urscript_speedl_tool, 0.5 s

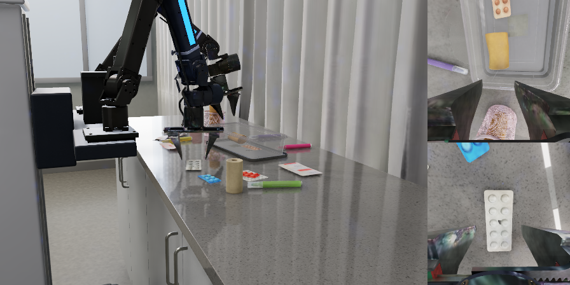R -58 280 1150, -1 100 -1, -100 -1 -2, 68. L 51 205 1488, 25 97 1, -88 23 -42, 44. Camera 311, 0 20 98, 100 0 0

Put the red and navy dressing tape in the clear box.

speedl(in_tool([0.000, 0.000, 0.000, 0.00, 0.00, 0.00]), a=5) # right
rq_move(48) # right
speedl(in_tool([-0.116, -0.005, -0.037, -0.09, -0.04, 0.26]), a=5) # left
rq_move(102) # left
